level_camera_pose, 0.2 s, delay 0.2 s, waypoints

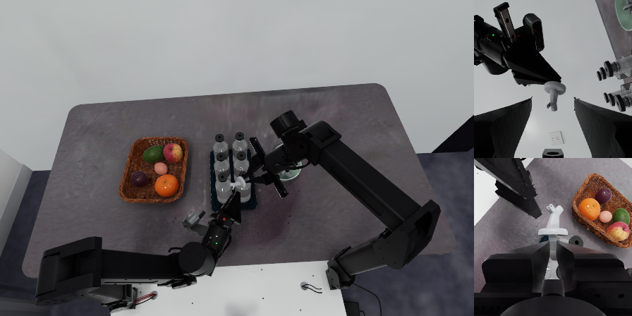R 18 669 333, -70 70 -12, -47 -33 82, 7. L -15 673 282, 40 -12 91, -27 93 24, 52. Camera 920, -1 86 51, 100 1 0
R505667333430570488453467582007 L496668320540488591473593524052

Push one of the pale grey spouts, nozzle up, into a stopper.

R505666334430571491454465581000 L496668321541489591472593524051
